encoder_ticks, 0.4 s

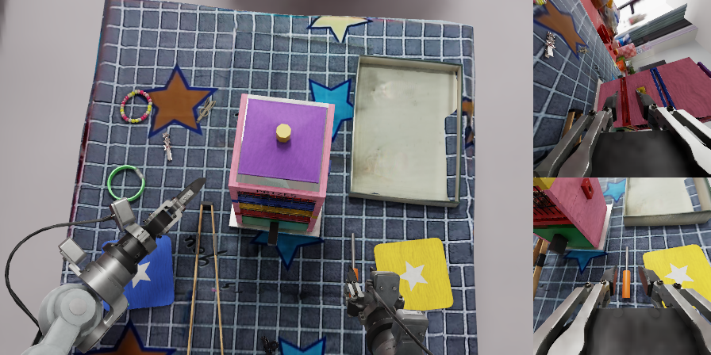R joints -101 46 4 132 50 -17 42, 277 -158 59, 64 11 -76, 3 -99 -13, 39. L joints 90 -57 -21 -104 -91 16 20, 405 131 124, 76 -63 -16, -4 -30 95, 30. Camera 137 3 1155, 27 1 -96, 4 -100 0
900,2571,2094,3546,2614,1851,2529,39,3075,1404,1811,866,1010,2225,2274,30

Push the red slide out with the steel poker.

900,2571,2094,3546,2614,1851,2530,38,3052,1365,1834,943,967,2252,2348,30
